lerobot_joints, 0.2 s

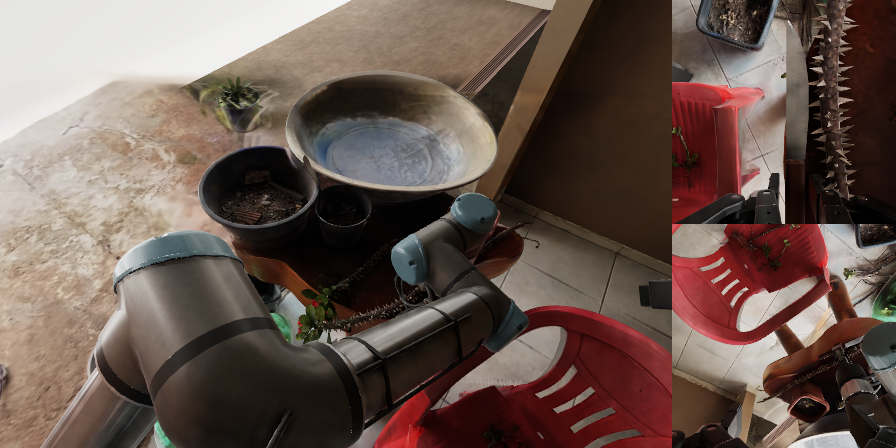R joints 46 -126 109 -95 -71 -42, 379 -370 430, 48 -1 -88, -2 100 -3, 88. L joints 39 -43 70 -117 -90 5, 583 -202 14, 0 0 -100, 83 56 0, 28. Camera 153 -3 788, 63 6 -77, 9 -100 0
{"right_j1.pos": 45.5, "right_j2.pos": -125.6, "right_j3.pos": 109.3, "right_j4.pos": -95.5, "right_j5.pos": -71.1, "right_j6.pos": -42.2, "right_grip.pos": 100, "left_j1.pos": 39.0, "left_j2.pos": -42.6, "left_j3.pos": 69.7, "left_j4.pos": -117.0, "left_j5.pos": -90.1, "left_j6.pos": 5.3, "left_grip.pos": 32}

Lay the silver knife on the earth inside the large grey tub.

{"right_j1.pos": 45.5, "right_j2.pos": -125.6, "right_j3.pos": 109.3, "right_j4.pos": -95.5, "right_j5.pos": -71.1, "right_j6.pos": -42.2, "right_grip.pos": 100, "left_j1.pos": 39.0, "left_j2.pos": -42.6, "left_j3.pos": 69.7, "left_j4.pos": -117.0, "left_j5.pos": -90.1, "left_j6.pos": 5.3, "left_grip.pos": 0}
